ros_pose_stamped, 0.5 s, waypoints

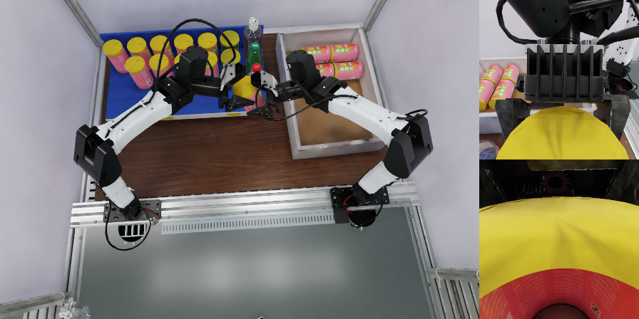R 274 -30 251, 6 91 -42, 100 -6 0, 89. L 274 -28 296, -4 -96 -29, -100 5 0, 68. Camera -181 21 1031, 32 -1 -95, -6 -100 -1
right_pose: {position: {x: 0.2744, y: -0.0302, z: 0.2507}, orientation: {x: -0.614, y: -0.576, z: -0.393, w: 0.370}}
right_gripper: {position: 0.0894}
left_pose: {position: {x: 0.2742, y: -0.0284, z: 0.2961}, orientation: {x: 0.555, y: -0.582, z: 0.411, w: 0.429}}
left_gripper: {position: 0.0681}

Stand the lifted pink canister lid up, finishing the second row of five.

right_pose: {position: {x: 0.2902, y: -0.0728, z: 0.2612}, orientation: {x: -0.622, y: -0.580, z: -0.399, w: 0.343}}
right_gripper: {position: 0.0900}
left_pose: {position: {x: 0.3047, y: 0.0288, z: 0.3106}, orientation: {x: 0.584, y: -0.560, z: 0.424, w: 0.406}}
left_gripper: {position: 0.0578}
